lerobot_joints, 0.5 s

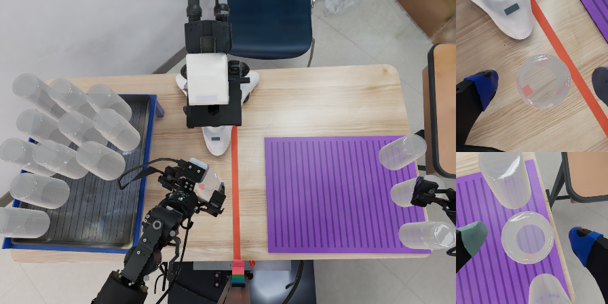R joints -28 61 21 74 67 9 -22, 266 -476 169, 65 -17 -74, -25 -97 1, 82. L joints 2 -24 24 112 -20 3 49, 292 76 149, 62 -33 -71, -46 -89 0, 85. Camera 141 -13 868, 29 4 -96, 0 -100 -5
{"right_j1.pos": -28.0, "right_j2.pos": 61.3, "right_j3.pos": 21.3, "right_j4.pos": 73.7, "right_j5.pos": 67.0, "right_j6.pos": 9.4, "right_j7.pos": -21.5, "right_grip.pos": 82, "left_j1.pos": 1.9, "left_j2.pos": -24.1, "left_j3.pos": 23.5, "left_j4.pos": 111.5, "left_j5.pos": -19.8, "left_j6.pos": 3.0, "left_j7.pos": 48.6, "left_grip.pos": 86}

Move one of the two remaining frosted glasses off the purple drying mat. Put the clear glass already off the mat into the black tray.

{"right_j1.pos": -20.8, "right_j2.pos": 58.5, "right_j3.pos": 12.5, "right_j4.pos": 67.0, "right_j5.pos": 63.7, "right_j6.pos": 11.6, "right_j7.pos": -16.5, "right_grip.pos": 83, "left_j1.pos": 2.2, "left_j2.pos": -22.6, "left_j3.pos": 24.9, "left_j4.pos": 102.5, "left_j5.pos": -18.2, "left_j6.pos": 1.1, "left_j7.pos": 40.4, "left_grip.pos": 87}
